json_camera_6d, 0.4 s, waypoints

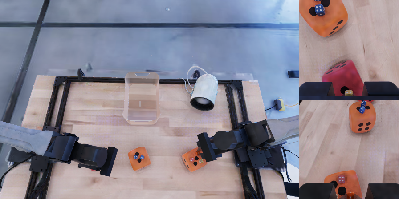R 206 219 756, -66 44 61, -23 -89 40, 11. L -226 245 746, 27 47 84, -23 88 -41, 11. Camera 884, 1 -40 -91
{"right": {"position": [0.206, 0.219, 0.756], "rotation": [-0.714, -0.122, -0.689, -0.231, -0.888, 0.397], "gripper": 0.011}, "left": {"position": [-0.226, 0.245, 0.746], "rotation": [0.934, 0.087, -0.345, -0.235, 0.879, -0.414], "gripper": 0.011}}

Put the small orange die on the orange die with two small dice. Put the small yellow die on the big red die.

{"right": {"position": [0.208, 0.220, 0.758], "rotation": [-0.717, -0.111, -0.689, -0.242, -0.886, 0.395], "gripper": 0.005}, "left": {"position": [-0.222, 0.240, 0.748], "rotation": [0.935, 0.048, -0.352, -0.196, 0.896, -0.399], "gripper": 0.005}}
